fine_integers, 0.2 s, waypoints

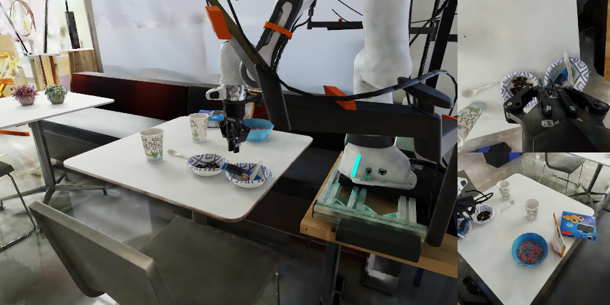R 392 144 89, -1 2 -100, -94 34 1, 22. Camera -62 979 464, 46 -81 -38, -87 -49 0
39155,14352,8895,-17991,25736,289,2245

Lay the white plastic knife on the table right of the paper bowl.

35092,14209,9287,-20809,23320,14,2217
